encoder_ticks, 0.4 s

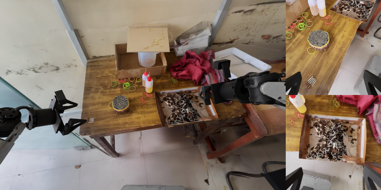R joints -79 -72 93 134 -125 -28 -59, 473 -195 304, 53 13 -84, 23 -97 0, 89. L joints -37 57 25 -125 32 32 45, 409 324 254, 45 -62 -64, -81 -59 0, 89. Torso joints -245. Base. Head 0 57. Camera 161 60 755, 56 2 -83, 1 -100 -2
1149,1231,3108,3576,631,1731,1376,89,1623,2697,2330,623,2408,2416,2563,89,-245,0,0,2048,2048,2695

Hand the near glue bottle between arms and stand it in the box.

1149,1231,3108,3576,631,1731,1376,90,1623,2697,2330,623,2408,2416,2563,89,-245,18,-8,2051,2048,2695
